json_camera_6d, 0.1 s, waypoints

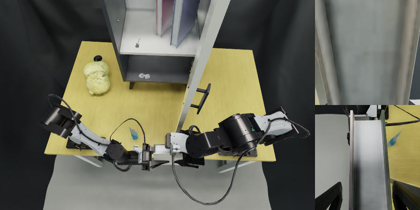R 66 159 631, -59 34 73, 1 -90 43, 66. L 33 205 733, 99 -6 -14, 0 91 -42, 31. Camera 997, 1 -43 -90
{"right": {"position": [0.066, 0.159, 0.631], "rotation": [-0.810, -0.263, -0.525, 0.012, -0.901, 0.434], "gripper": 0.066}, "left": {"position": [0.033, 0.205, 0.733], "rotation": [-0.150, -0.420, -0.895, -0.002, 0.905, -0.424], "gripper": 0.031}}

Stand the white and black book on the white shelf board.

{"right": {"position": [0.118, 0.155, 0.632], "rotation": [-0.839, -0.242, -0.487, 0.012, -0.903, 0.429], "gripper": 0.066}, "left": {"position": [0.017, 0.202, 0.733], "rotation": [-0.160, -0.416, -0.895, -0.003, 0.907, -0.421], "gripper": 0.000}}
